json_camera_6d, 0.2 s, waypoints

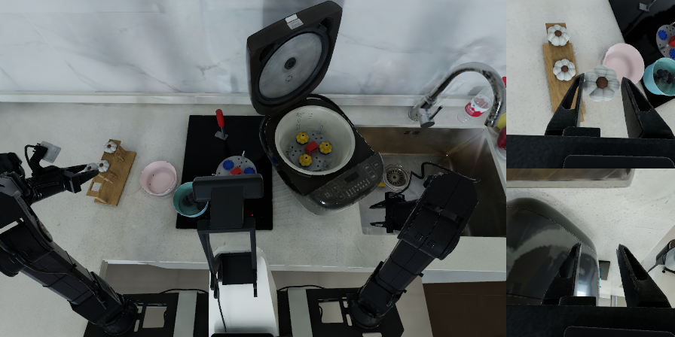R 342 134 798, -38 23 90, -9 95 -28, 40. L -450 3 779, 46 -34 82, 88 25 -40, 38. Camera 1116, -1 -39 -92
{"right": {"position": [0.342, 0.134, 0.798], "rotation": [0.921, 0.189, 0.339, -0.092, 0.955, -0.282], "gripper": 0.040}, "left": {"position": [-0.450, 0.003, 0.779], "rotation": [0.068, -0.908, -0.414, 0.883, 0.248, -0.398], "gripper": 0.038}}

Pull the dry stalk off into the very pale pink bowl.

{"right": {"position": [0.305, 0.150, 0.765], "rotation": [0.922, 0.191, 0.336, -0.066, 0.934, -0.350], "gripper": 0.040}, "left": {"position": [-0.435, -0.003, 0.786], "rotation": [-0.058, -0.917, -0.394, 0.861, 0.153, -0.484], "gripper": 0.000}}
